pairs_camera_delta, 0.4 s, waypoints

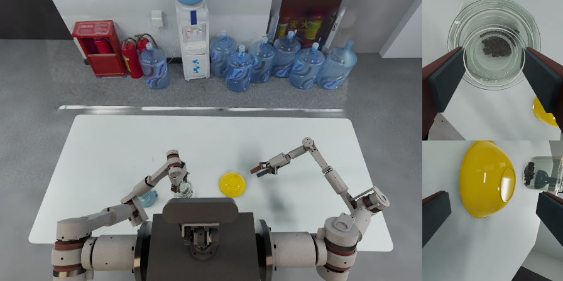R 228 179 1321, -81 48 34, -52 -33 -79, 76. L -143 221 1205, 1 53 85, 49 -74 46, 51. Camera 1305, -1 -53 -85

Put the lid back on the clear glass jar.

R: rotation rx=-0.1 ry=+0.0 rz=+0.0 grip=+2 | L: position x=+0 y=+2 z=+4 rotation rx=+0.0 ry=+0.1 rz=+0.0 grip=-10
